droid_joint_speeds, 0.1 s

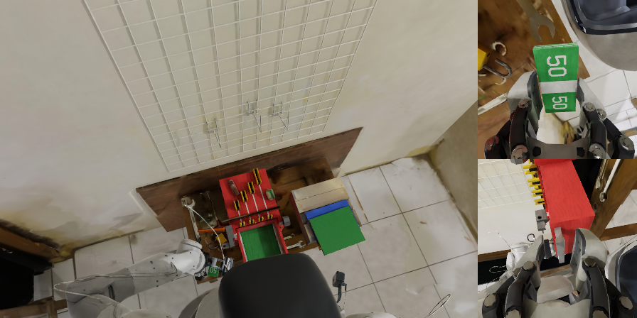R joints -98 -30 9 -90 21 -54 -32, 192 -169 132, 80 58 -17, -19 -2 -98, 32. L joints 66 -45 -11 -99 77 -37 -42, 225 175 67, -3 -18 -98, -98 22 -1, 44. Camera 54 43 1481, 41 1 -91, 0 -100 -1

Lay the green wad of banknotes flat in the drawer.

[-0.52, 0.03, 0.76, 0.16, 0.27, -0.16, 0.40, 0.78, 0.00, 0.20, -0.08, -0.59, -0.21, 0.04, -0.28, 1.00]
